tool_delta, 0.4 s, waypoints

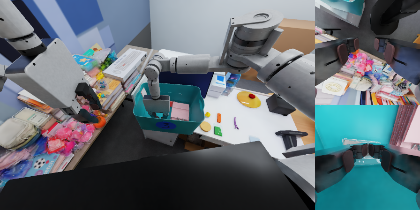R 20 726 363, 11 99 -3, 98 -11 -16, 19. L -279 399 232, -1 100 0, 9 0 -100, 60. Base. Head -9 54. Camera 745, 0 81 58, 100 0 0

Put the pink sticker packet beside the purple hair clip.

R517481499502502495499 L500500500500500500499 B500500500 E500500
